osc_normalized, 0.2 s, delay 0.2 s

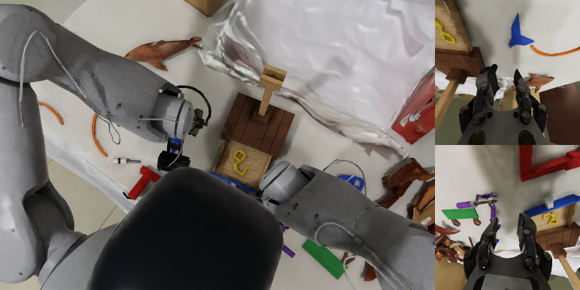R 278 -70 78, -9 1 -100, 24 97 -1, 41. L 357 209 96, 26 4 -97, -31 95 -5, 31. Camera 122 -30 1221, 19 12 -97, 54 -84 0

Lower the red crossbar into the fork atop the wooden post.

[-0.165, 0.088, -0.007, 0.003, 0.016, 0.111, 0.31, 0.000, 0.000, 0.000, 0.000, 0.000, 0.000, 0.46]
